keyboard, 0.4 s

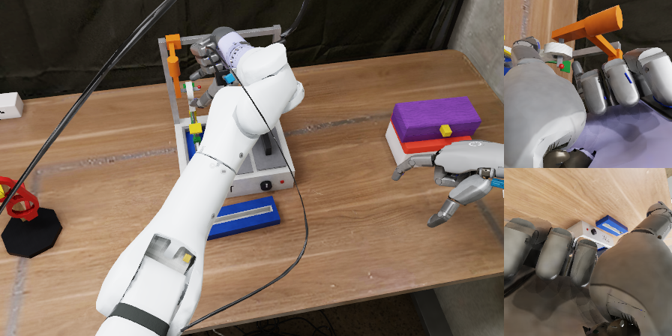R 304 698 462, -39 90 -17, 38 -1 -92, 92, tips -76 -107 229, -76 -218 230, -30 -142 132, -9 -145 128, 10 -152 121. L -117 619 671, -86 52 -1, -6 -9 99, 54, tips -62 141 217, -60 206 219, -24 158 120, -4 160 116, 15 165 107. Camera 885, 0 79 61, 100 0 0

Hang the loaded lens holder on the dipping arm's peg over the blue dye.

R> z3 L> d29 r10 s27 i3 e1 l11 z4
